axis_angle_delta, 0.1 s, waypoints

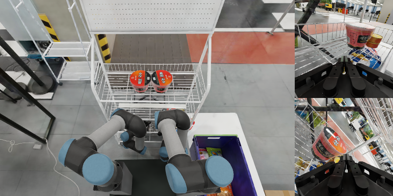R 460 -154 529, 93 -29 -21, -2 -63 78, 1. L 510 42 434, 61 -72 -32, -72 -67 15, 1. Camera -112 37 1817, 54 2 -84, 1 -100 -1

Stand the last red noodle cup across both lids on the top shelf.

right position: 0.3 -0.7 -0.9; rotation: -0.58 0.77 -0.26 0.7; gripper: 0.0
left position: 0.9 -1.7 0.2; rotation: -0.30 -0.90 -0.32 1.0; gripper: 0.2
